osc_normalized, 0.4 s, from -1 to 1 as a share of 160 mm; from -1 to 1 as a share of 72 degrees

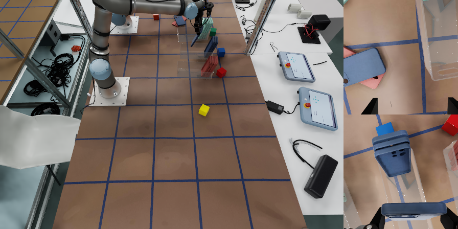R 619 -24 216, 21 -4 -98, -27 -96 -1, 74. L 498 283 173, -14 0 -99, -8 -100 1, 88. Camera 431 -1136 1006, -1 50 -87, 100 -1 -1

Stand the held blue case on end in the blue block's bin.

[0.027, 0.010, 0.001, 0.000, -0.034, 0.044, -0.14, -0.008, 0.479, -0.220, -0.031, -0.048, -0.461, -0.99]
